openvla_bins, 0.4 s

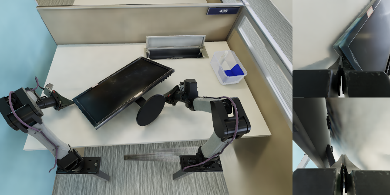R 87 -2 933, -71 -18 68, 36 74 57, 0. L -450 27 954, 59 -23 77, 54 -60 -59, 0. Camera 870, 2 -52 -85

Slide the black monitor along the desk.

130 127 129 128 130 129 0 128 128 128 128 129 128 0
